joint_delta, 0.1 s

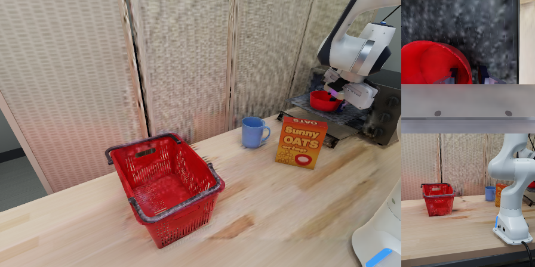R joints -22 15 -23 -136 29 157 -100, 371 -387 139, 18 -5 -98, -95 25 -19, 33. Camera 6 478 502, 72 -45 -53, -54 -84 -2

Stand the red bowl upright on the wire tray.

R518453473484444478546506
